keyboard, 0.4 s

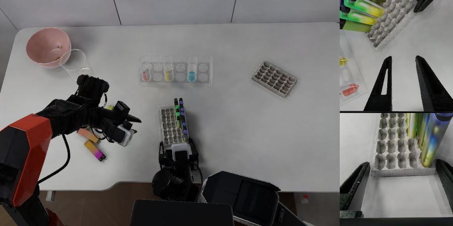R -18 854 270, -11 36 93, 99 2 11, 77. L -134 791 305, 70 71 6, -46 52 -72, 26. Camera 868, -4 92 40, 100 4 0

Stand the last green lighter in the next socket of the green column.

R> x12 L> a31 f2 w3 i6 e10 j12 x1
